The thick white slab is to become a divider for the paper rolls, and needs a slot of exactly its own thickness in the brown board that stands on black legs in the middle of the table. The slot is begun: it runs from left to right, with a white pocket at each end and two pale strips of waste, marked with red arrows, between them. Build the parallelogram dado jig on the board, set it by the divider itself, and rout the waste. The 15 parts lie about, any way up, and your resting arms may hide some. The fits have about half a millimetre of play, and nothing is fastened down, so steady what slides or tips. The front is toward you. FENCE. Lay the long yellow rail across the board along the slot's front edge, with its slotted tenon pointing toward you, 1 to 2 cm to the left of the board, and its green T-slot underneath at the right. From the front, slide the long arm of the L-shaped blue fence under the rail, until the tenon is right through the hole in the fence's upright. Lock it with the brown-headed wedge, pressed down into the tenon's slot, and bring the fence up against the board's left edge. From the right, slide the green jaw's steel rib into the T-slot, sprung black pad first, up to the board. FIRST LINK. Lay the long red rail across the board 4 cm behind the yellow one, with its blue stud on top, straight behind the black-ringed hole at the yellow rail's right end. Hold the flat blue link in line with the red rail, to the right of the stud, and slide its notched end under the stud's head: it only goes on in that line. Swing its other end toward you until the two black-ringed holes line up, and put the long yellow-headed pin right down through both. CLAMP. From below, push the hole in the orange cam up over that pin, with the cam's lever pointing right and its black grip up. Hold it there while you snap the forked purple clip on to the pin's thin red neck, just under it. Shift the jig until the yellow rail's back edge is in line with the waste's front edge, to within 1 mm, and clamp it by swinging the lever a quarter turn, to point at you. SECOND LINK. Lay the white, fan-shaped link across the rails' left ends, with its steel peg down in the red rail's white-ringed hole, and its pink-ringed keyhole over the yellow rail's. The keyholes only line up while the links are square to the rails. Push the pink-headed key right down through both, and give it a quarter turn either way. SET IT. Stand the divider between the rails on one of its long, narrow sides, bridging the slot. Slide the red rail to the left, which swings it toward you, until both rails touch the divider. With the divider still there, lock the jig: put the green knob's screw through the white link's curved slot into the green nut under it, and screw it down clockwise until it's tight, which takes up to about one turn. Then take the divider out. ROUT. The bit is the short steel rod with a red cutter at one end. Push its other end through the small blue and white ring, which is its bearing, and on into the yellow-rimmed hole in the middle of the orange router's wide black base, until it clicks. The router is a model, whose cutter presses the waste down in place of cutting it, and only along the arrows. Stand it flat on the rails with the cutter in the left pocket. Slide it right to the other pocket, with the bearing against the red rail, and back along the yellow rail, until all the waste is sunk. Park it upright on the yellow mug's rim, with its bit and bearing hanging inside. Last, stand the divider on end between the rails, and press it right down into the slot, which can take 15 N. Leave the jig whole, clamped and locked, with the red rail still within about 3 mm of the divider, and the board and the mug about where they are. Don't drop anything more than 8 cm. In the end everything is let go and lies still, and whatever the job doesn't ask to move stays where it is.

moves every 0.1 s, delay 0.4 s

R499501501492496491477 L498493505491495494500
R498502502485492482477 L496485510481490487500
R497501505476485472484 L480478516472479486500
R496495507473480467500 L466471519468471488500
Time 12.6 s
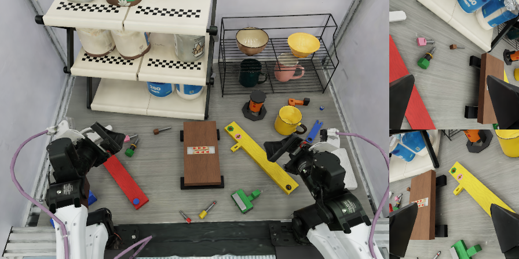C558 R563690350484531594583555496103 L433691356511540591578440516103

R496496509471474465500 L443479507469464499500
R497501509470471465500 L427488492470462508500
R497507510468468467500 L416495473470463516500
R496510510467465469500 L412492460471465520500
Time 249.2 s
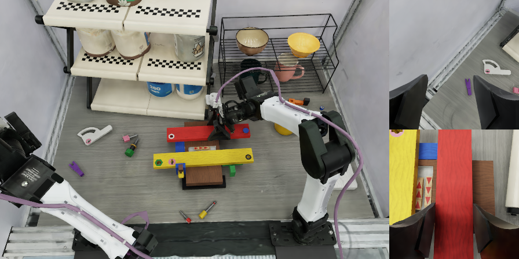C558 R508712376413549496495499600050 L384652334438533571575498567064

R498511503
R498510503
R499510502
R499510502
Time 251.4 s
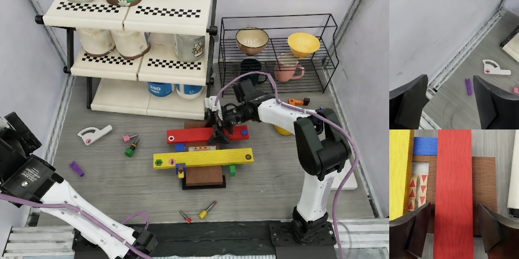C558 R508717377413549496495498600066 L384652334438533571575498567064

R510486503502500500500
R517480503
R523475505
R533469512500505499500
R539465519498508497500
R550463531494519492500
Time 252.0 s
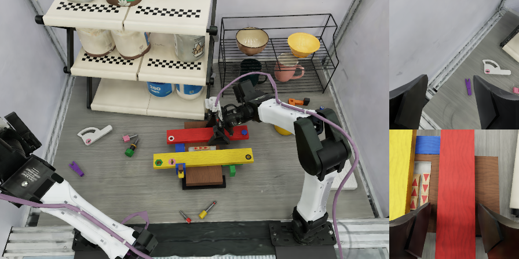C558 R508717376413549495493499600066 L384652334438533571575498567064

R559463540489528487500
R570466543484538483500
R577468545481545480500
R583473538478550480500
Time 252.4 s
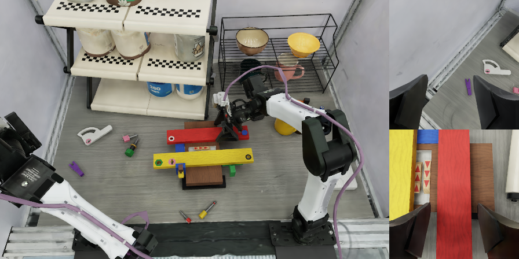C558 R517712379414551497498502600066 L384652334438533571575498567064

R587476532477553481500
R590479524476555482500
R592480519476557484500
R593479512478559485500
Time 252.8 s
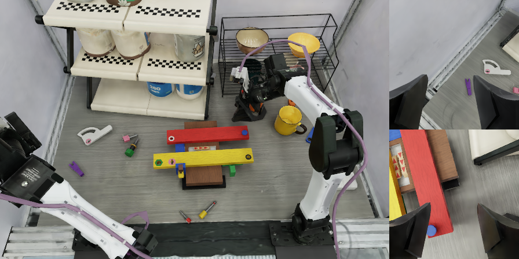C558 R533700393422561517529510595066 L384652334438533571575498567064

R594478505480560487500
R594479498482561488500
R594480493484561488500
R593484488485562489500
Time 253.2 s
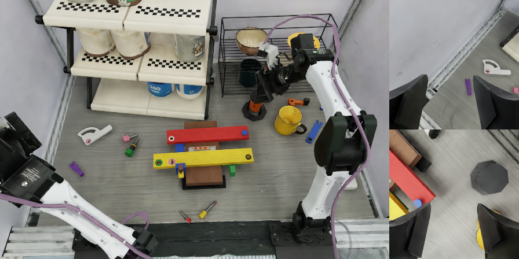C558 R556691402445575537571518568066 L384652334438533571575498567064

R592487484486562489500
R591500481487561489500
R591511479487561489500
R572539483487548491500
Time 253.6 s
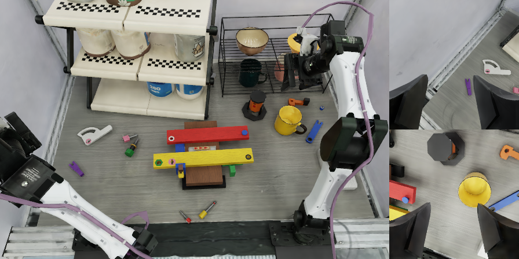C558 R581683404475585547596517520066 L384652334438533571575498567064

R553561488487535493500
R531580490487522495500
R521581494490513495500
R520572503496509494500
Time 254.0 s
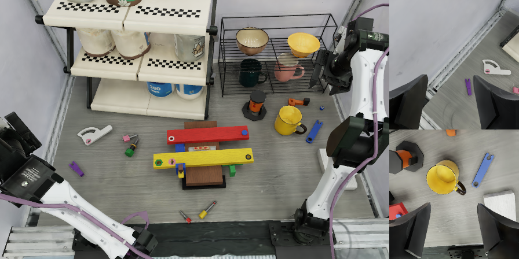C558 R603683400504591541594510467066 L384652334438533571575498567064

R521565508500507493500
R523554514503506492500
R523546515504506492500
R522527515505505491500
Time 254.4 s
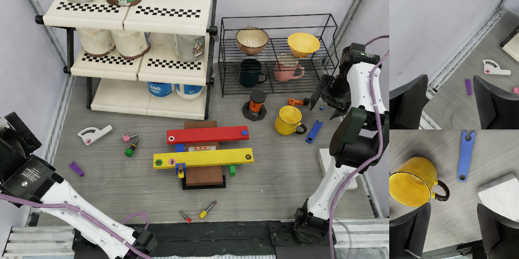C558 R609707392509597520586503449066 L384652334438533571575498567064

R521513513504505492500
R520503509503505492500
R519501506502505492500
R519501504501505493500
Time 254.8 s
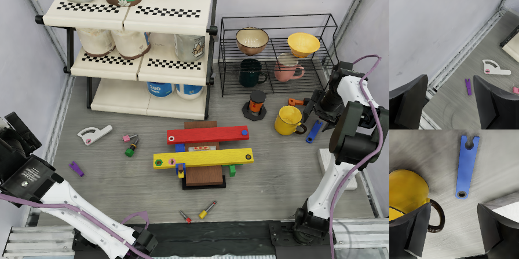C558 R609725392508598518586502448066 L384652334438533571575498567064

R518501503500505493500
R516501501500505494500
R513501500500504495500
R510499501500503497500
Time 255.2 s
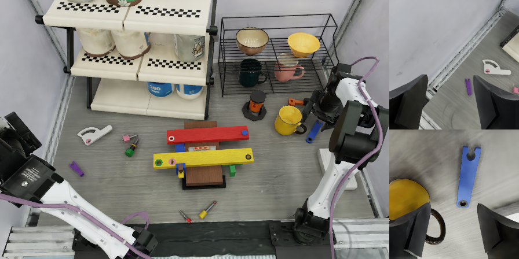C558 R610726395510597522586503448066 L384652334438533571575498567064

R505498501
hold
R499498502
R499497502
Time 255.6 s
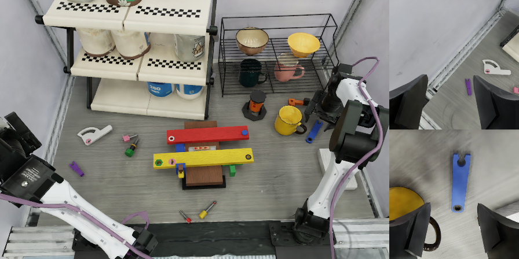C558 R613727395515597521584499445066 L384652334438533571575498567064

R499498502
R498498501
R498500499
R498500499
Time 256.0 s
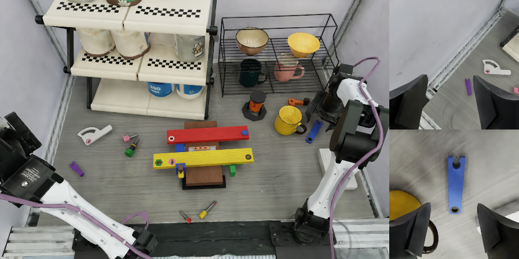C558 R614727395517596521583498444066 L384652334438533571575498567064

R498500499
R498501499
R498501499
R500509501500500500489
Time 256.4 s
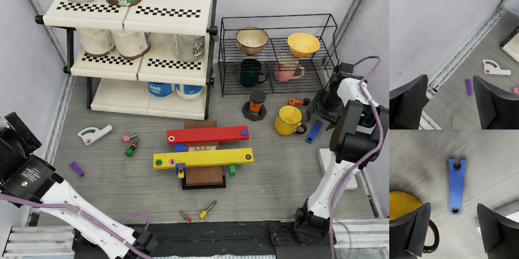C558 R614727396517596521583498444066 L384652334438533571575498567064

R502516502500500500489
R503517502500500500492
R503520503
R504519502
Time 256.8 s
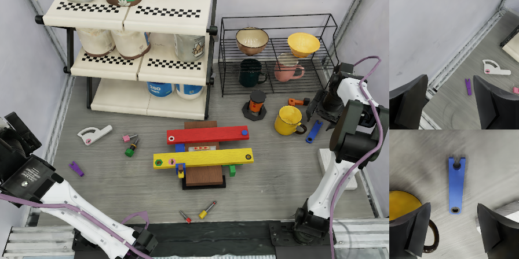C558 R614727395517596521583498444065 L384652334438533571575498567064

R504518501
R503518499
R503517499
R503517499
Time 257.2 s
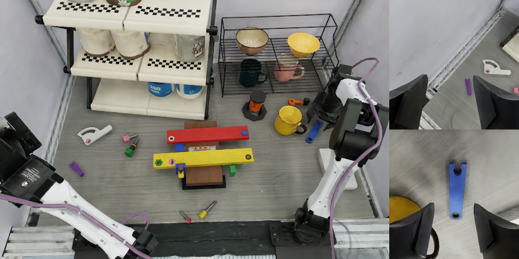C558 R615730397517596521583498444056 L384652334438533571575498567064

R503517499
R503516498
R502513497
R501510497
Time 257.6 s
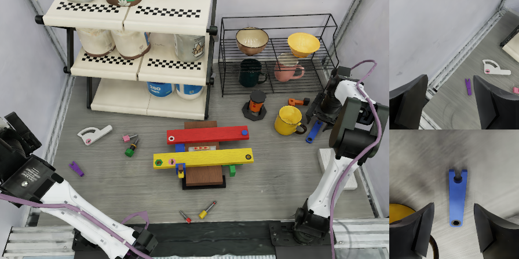C558 R615733398517596521583498444056 L384652334438533571575498567064

R501509496
R501508495
R500508495
R500508495
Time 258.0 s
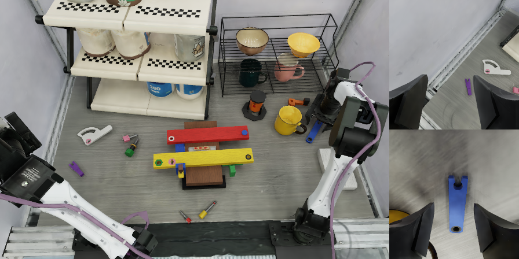C558 R616735398517596521583498444056 L384652334438533571575498567064

R500506496
R501503499
hold
hold
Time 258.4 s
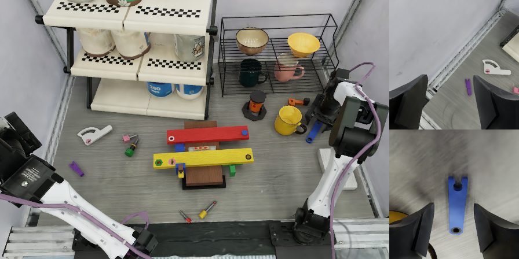C558 R616736398517596521583498444056 L384652334438533571575498567064

hold
hold
hold
R499500499500501500460
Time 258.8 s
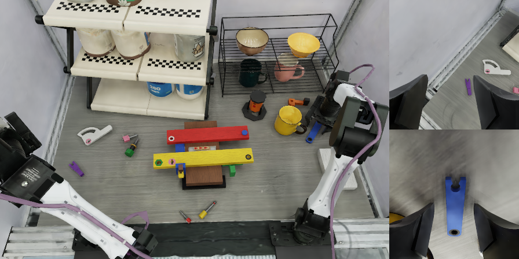C558 R616737397517596521583498444056 L384652334438533571575498567064

R499500499500501500460
R500500499500501500460
R500499500500501500477
R499499500500501500477
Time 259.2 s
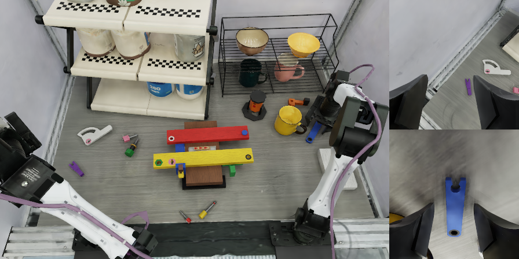C558 R616737397517596521583498444050 L384652334438533571575498567064

R499499500500501500477
hold
hold
hold
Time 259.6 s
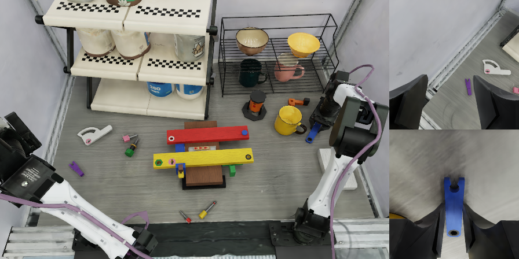C558 R616738397517596521583497444024 L384652334438533571575498567064

hold
R499483501501500500490 L507507520496512500517
R498468503502499499490 L514514540492525500517
R500445506 L526523561489539500513
R502424511503499499490 L533529571487546500500
R505402515507500498490 L544530571488549502500
R503395511507500497490 L553527567491550504500
R489393494505491497490 L561523559495550505500
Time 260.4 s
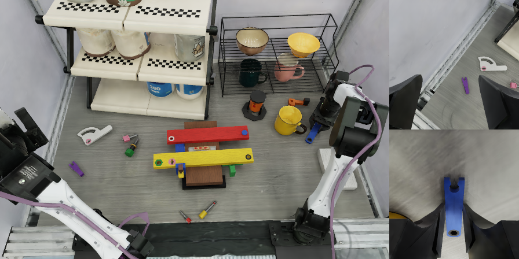C558 R616737396516597519583497444024 L386654340447536577583500556080

R477393482503483496490 L566521553497550505500
R460418471498467495490 L572521545499549504500
R446440469494453495490 L576522540500549503500
R441470470490444494490 L579521532501547502500
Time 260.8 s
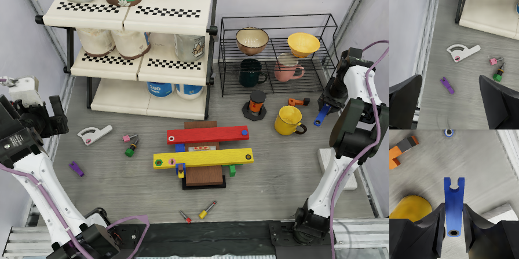C558 R619713404519595526582500443024 L399667362491552585599501511081

R443487475489440495490 L581520526503547501500
R448497481491438495490 L583519518504546500500
R451502481492437495490 L585519512504545498500
R452506481494436496490 L586518504504544497500
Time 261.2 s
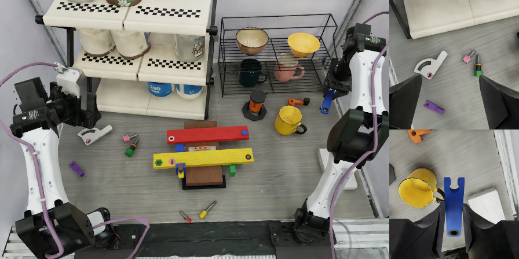C558 R609690399516594532594495466024 L420677376531557576593501462081

R452507482496436497490 L586517498504543495500
R452509483498436498490 L585517490505542494500
R452509485500436500490 L584517484504541492500
R451510486501436501490 L578520481504536492500
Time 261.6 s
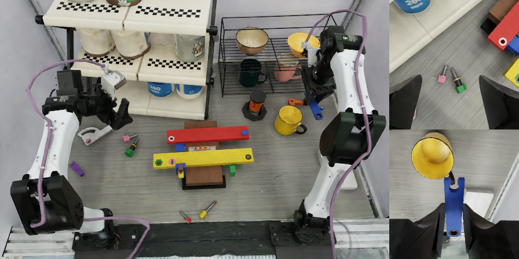C558 R593692394503597525597491522024 L446688382561559553567498425081

R451511487502436503490 L572523481503532491500
R449518485501436504490 L555524488503521492500
R448524483500436506490 L541527493502512494500
R449527487501449506490 L523519496501505495500
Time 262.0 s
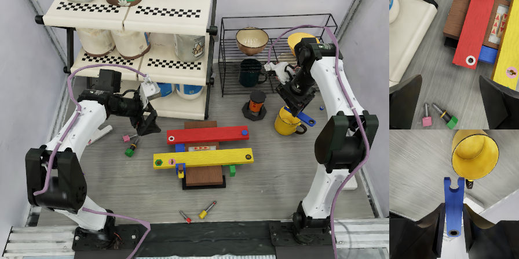C558 R580698387493598516569494572024 L471698379579557523531496405081

R450528492502461506490 L512510498500503496500
R459520499504476506490 L507501498499501497500
R467514502505486506490 L505500497498501497500
R478506504504493505490 L504501494496501498500
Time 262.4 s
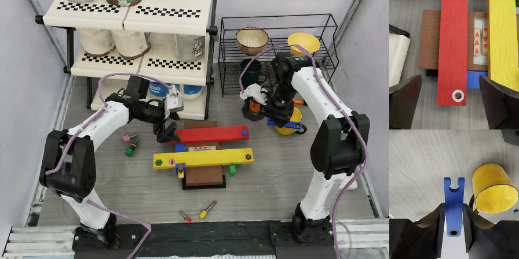C558 R566706380485599504519499598024 L488707376584553508510499400081

R486502503503495505490 L503502493495501498500
R489498501502496504490 L502503492495502499500
R491497499501496504490 L502503493496502499500
R492497497500496503490 L501503494496501500500
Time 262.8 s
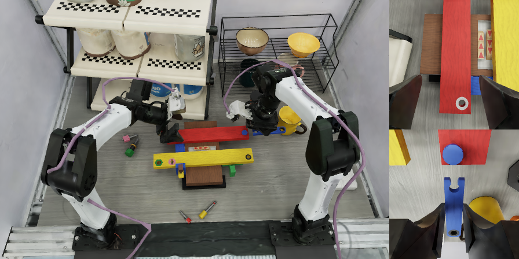C558 R556714377482598500495499600024 L489707378585552509509502400081

R492497496500496503490 L500502495497501500500
R492497497500497503490 L500501496
R494497497500497502490 L499501497
R497497498
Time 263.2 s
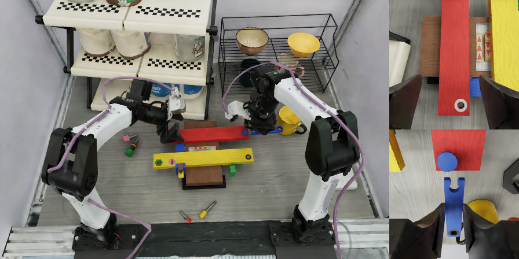C558 R555715379481598502495497600024 L490708377586550508509500400081

R500497499
R501497499
hold
hold
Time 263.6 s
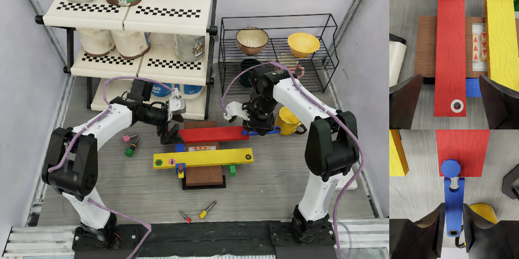C558 R553715378479598501492497600024 L490708376586550506508498400081

hold
hold
L508506502501500500486
L516512502501500500486
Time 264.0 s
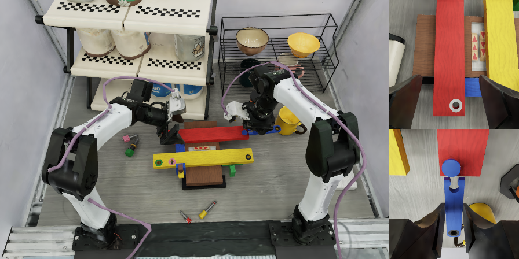C558 R553714378478598502491496600024 L490708375586551505508497400081

L524517503501500500490
L526518505
L522514510503498500500
L518509513504496500500
L514509513504496500500
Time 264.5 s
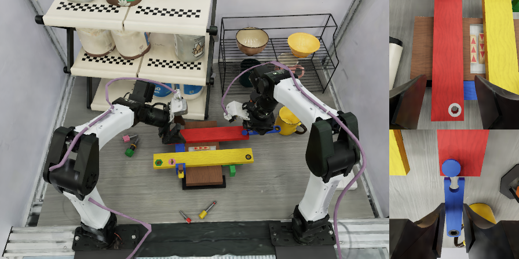C558 R553714378478598502491496600024 L493710374586550503506496400068

L511510511503495501500
L509511509502496502500
L507508509502496502500
L508505509503496501500
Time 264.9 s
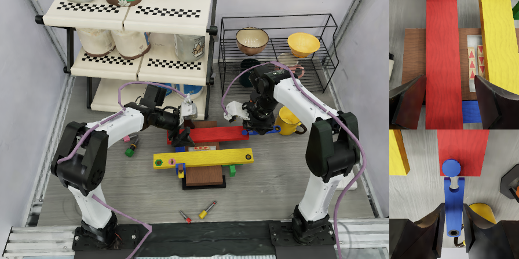C558 R553714378478598502491496600024 L500713374587549501504496400067

L508504510503496501500
L508503510504496501500
L505503510504496501500
L503502509504496501500
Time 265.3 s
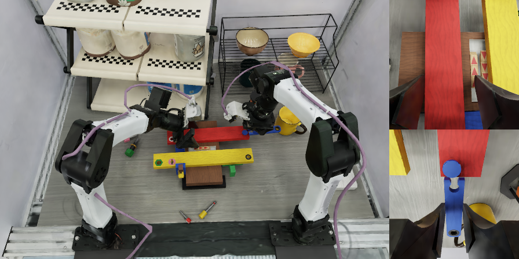C558 R553714378478598502491496600024 L503716374587549501504495400067

L501502509503497501500
L500502509503497501500
L500501509503497501500
L500501509503497501500
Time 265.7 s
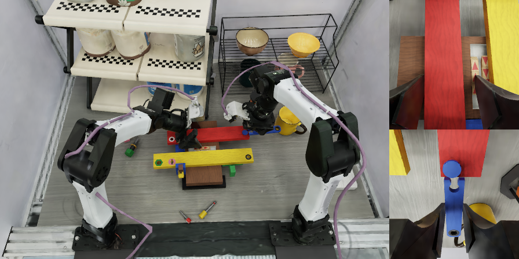C558 R553714378478598502491496600024 L505717375587549502505495400067

L499501508503497502500
L499501506502497501500
L499501504
L500500502
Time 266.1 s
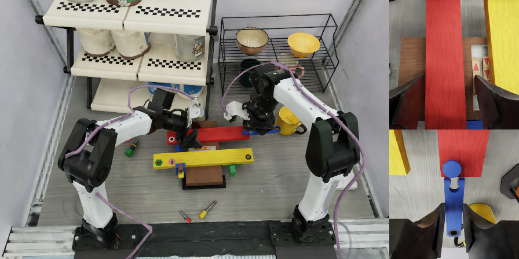C558 R553714378478598502491496600024 L505717375587549502505496400067

hold
hold
L500500498
L500500498
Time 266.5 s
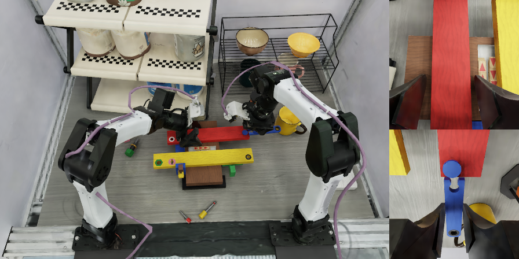C558 R553714378478598502491496600024 L505718377586550506508498400067

L500500498
L500500498
L500500498
L500500498
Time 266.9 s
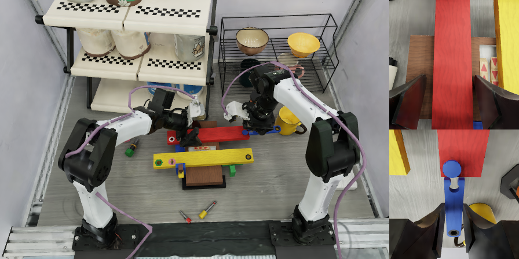C558 R553714378478598502491496600024 L505718377586550507509498400067

L500500498
L500500498500501500460
L500500498500501500460
L500501498500501501460
L499501499499501501460
L499500499499501501460
L499500499499501501460
L499500498
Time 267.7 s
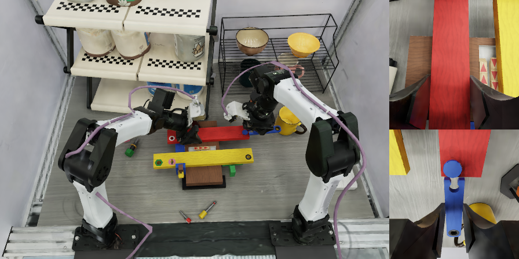C558 R553714378478598502491496600024 L505717377587550506508498400050

L499500499
L499501498
L499501499
hold
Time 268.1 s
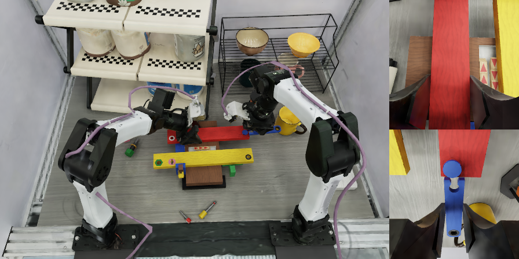C558 R553714378478598502491496600024 L505717377587550506508499400050

hold
L499503499
L498506498498499501490
L497509497497498502490
